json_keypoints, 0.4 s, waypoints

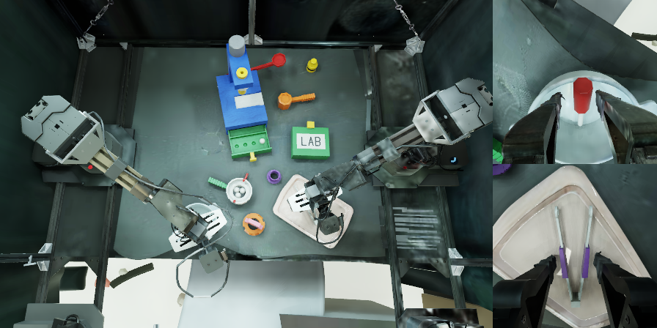R -142 -178 17, -5 -3 -100, 34 -94 1, 43. L -246 135 58, -8 -6 -99, -50 86 -1, 29. Camera -300 20 983, 27 -1 -96, 1 -100 1
{"right": {"points": [-136.4, -174.5, 137.3, -153.0, -148.3, 17.1, -131.5, -207.8, 17.8]}, "left": {"points": [-235.6, 141.6, 177.9, -258.0, 155.9, 58.3, -233.3, 113.5, 58.7]}}

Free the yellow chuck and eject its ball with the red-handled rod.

{"right": {"points": [-136.4, -174.4, 137.2, -153.1, -148.2, 17.0, -131.4, -208.0, 17.8]}, "left": {"points": [-235.7, 142.0, 176.3, -250.2, 144.2, 56.8, -240.1, 127.0, 56.9]}}
